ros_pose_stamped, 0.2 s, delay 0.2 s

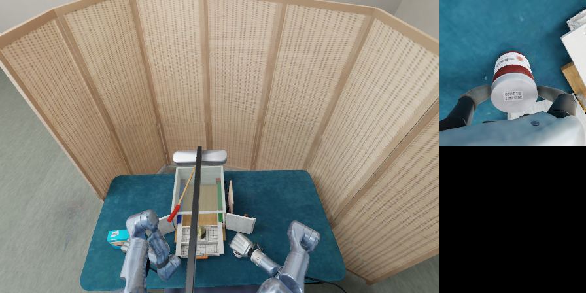R 294 -152 98, 22 -12 -97, 54 84 2, 55, tips 7 94 125, 0 139 145, -13 85 74, -31 81 76, -47 82 64. L 282 341 152, 21 1 -98, 48 87 11, 91, tips -13 69 135, -3 149 149, 13 71 73, 29 75 69, 47 77 66. Camera -111 -37 1283, 69 -1 -73, 0 -100 1
right_pose: {position: {x: 0.2935, y: -0.1516, z: 0.0979}, orientation: {x: 0.280, y: 0.952, z: -0.025, w: 0.123}}
right_gripper: {position: 0.0553}
right_thumb: {thumb_x: 0.0072, thumb_y: 0.0940, thumb_z: 0.1247}
right_index: {index_x: -0.0004, index_y: 0.1389, index_z: 0.1446}
right_middle: {middle_x: -0.0128, middle_y: 0.0852, middle_z: 0.0744}
right_ring: {ring_x: -0.0314, ring_y: 0.0813, ring_z: 0.0761}
right_little: {little_x: -0.0474, little_y: 0.0817, little_z: 0.0642}
left_pose: {position: {x: 0.2821, y: 0.3411, z: 0.1522}, orientation: {x: 0.255, y: 0.961, z: 0.032, w: 0.100}}
left_gripper: {position: 0.0906}
left_thumb: {thumb_x: -0.0134, thumb_y: 0.0694, thumb_z: 0.1353}
left_index: {index_x: -0.0027, index_y: 0.1489, index_z: 0.1486}
left_middle: {middle_x: 0.0134, middle_y: 0.0708, middle_z: 0.0735}
left_ring: {ring_x: 0.0295, ring_y: 0.0751, ring_z: 0.0689}
left_little: {little_x: 0.0473, little_y: 0.0766, little_z: 0.0660}

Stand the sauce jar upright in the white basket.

right_pose: {position: {x: 0.3121, y: -0.1321, z: 0.1328}, orientation: {x: 0.277, y: 0.952, z: -0.026, w: 0.125}}
right_gripper: {position: 0.0110}
right_thumb: {thumb_x: 0.0072, thumb_y: 0.0939, thumb_z: 0.1248}
right_index: {index_x: -0.0004, index_y: 0.1397, index_z: 0.1446}
left_pose: {position: {x: 0.2752, y: 0.3191, z: 0.1456}, orientation: {x: 0.256, y: 0.961, z: 0.032, w: 0.100}}
left_gripper: {position: 0.0944}
left_thumb: {thumb_x: -0.0134, thumb_y: 0.0701, thumb_z: 0.1349}
left_index: {index_x: -0.0027, index_y: 0.1488, index_z: 0.1487}
left_little: {little_x: 0.0474, little_y: 0.0766, little_z: 0.0662}
